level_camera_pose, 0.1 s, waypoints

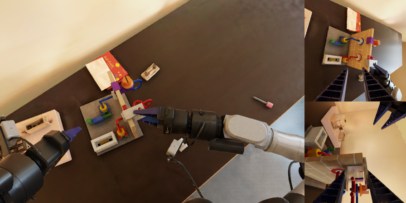R -46 647 196, -100 3 8, -3 -100 8, 46. L -198 559 123, 25 70 67, 62 -65 45, 33. Camera 810, 0 94 35, 100 0 0
R489662299400503508497400508046 L451640281525570567562435545033

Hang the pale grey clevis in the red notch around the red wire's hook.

R488662300400504508497400508000 L451640281525570567562435545035
